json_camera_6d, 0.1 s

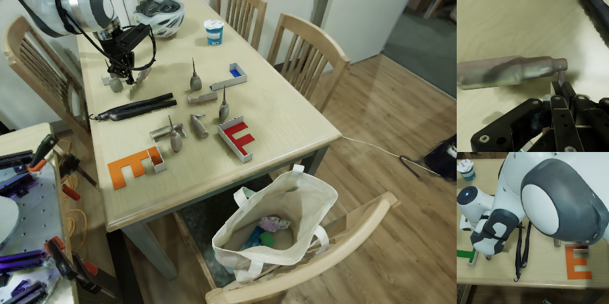R -360 -261 881, 6 63 78, -28 76 -59, 7. Camera 584, 0 -63 -78
{"arm": {"position": [-0.360, -0.261, 0.881], "rotation": [0.958, 0.183, -0.220, -0.280, 0.756, -0.592], "gripper": 0.007}}

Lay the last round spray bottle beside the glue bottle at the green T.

{"arm": {"position": [-0.363, -0.254, 0.876], "rotation": [0.987, -0.149, 0.056, 0.151, 0.768, -0.623], "gripper": 0.000}}
